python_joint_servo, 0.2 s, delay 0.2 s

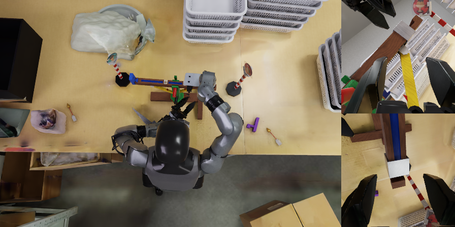R joints -157 -46 126 10 60 45 69, 324 -107 279, 23 -8 -97, 97 -10 24, 56. L joints -43 39 -72 -21 18 12 43, 268 -48 195, 69 -62 38, -15 -63 -76, 46. Camera -48 9 1340, 21 2 -98, 10 -100 0
right.servo_j([-2.739, -0.801, 2.204, 0.173, 1.039, 0.790, 1.197])
right.gripper.move(0.056)
left.servo_j([-0.755, 0.683, -1.260, -0.362, 0.313, 0.217, 0.758])
left.gripper.move(0.046)

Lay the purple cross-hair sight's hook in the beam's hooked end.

right.servo_j([-2.790, -1.086, 2.181, -0.167, 1.253, 1.082, 0.705])
left.gripper.move(0.047)
